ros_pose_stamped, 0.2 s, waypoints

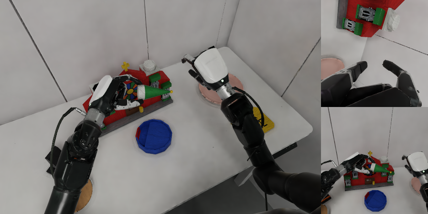R 563 -210 247, 81 3 -59, 55 31 77, 30, tips -8 125 177, -7 176 178, -9 118 108, -35 125 113, -59 129 105. L 530 -13 252, -15 -88 -44, 85 -35 40, 44, tips 9 116 182, 9 183 180, 12 122 112, 39 125 116, 64 129 106. Camera 92 140 789, 53 -28 -80, -46 -89 0
right_pose: {position: {x: 0.5627, y: -0.2102, z: 0.2472}, orientation: {x: 0.520, y: 0.724, z: 0.276, w: 0.359}}
right_gripper: {position: 0.0300}
right_thumb: {thumb_x: -0.0081, thumb_y: 0.1245, thumb_z: 0.1768}
right_index: {index_x: -0.0066, index_y: 0.1764, index_z: 0.1776}
right_middle: {middle_x: -0.0088, middle_y: 0.1183, middle_z: 0.1081}
right_ring: {ring_x: -0.0345, ring_y: 0.1253, ring_z: 0.1130}
right_little: {little_x: -0.0588, little_y: 0.1288, little_z: 0.1055}
left_pose: {position: {x: 0.5304, y: -0.0132, z: 0.2521}, orientation: {x: 0.758, y: 0.383, z: -0.316, w: 0.423}}
left_gripper: {position: 0.0435}
left_thumb: {thumb_x: 0.0089, thumb_y: 0.1163, thumb_z: 0.1820}
left_index: {index_x: 0.0086, index_y: 0.1827, index_z: 0.1796}
left_middle: {middle_x: 0.0118, middle_y: 0.1215, middle_z: 0.1121}
left_ring: {ring_x: 0.0390, ring_y: 0.1251, ring_z: 0.1155}
left_little: {little_x: 0.0640, little_y: 0.1290, little_z: 0.1057}

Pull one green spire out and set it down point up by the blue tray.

right_pose: {position: {x: 0.4991, y: -0.1837, z: 0.2609}, orientation: {x: 0.475, y: 0.743, z: 0.291, w: 0.371}}
right_gripper: {position: 0.0468}
right_thumb: {thumb_x: -0.0089, thumb_y: 0.1200, thumb_z: 0.1778}
right_index: {index_x: -0.0073, index_y: 0.1810, index_z: 0.1784}
left_pose: {position: {x: 0.5189, y: -0.0354, z: 0.2403}, orientation: {x: 0.694, y: 0.374, z: -0.375, w: 0.489}}
left_gripper: {position: 0.0229}
left_thumb: {thumb_x: 0.0089, thumb_y: 0.1160, thumb_z: 0.1821}
left_index: {index_x: 0.0086, index_y: 0.1828, index_z: 0.1796}
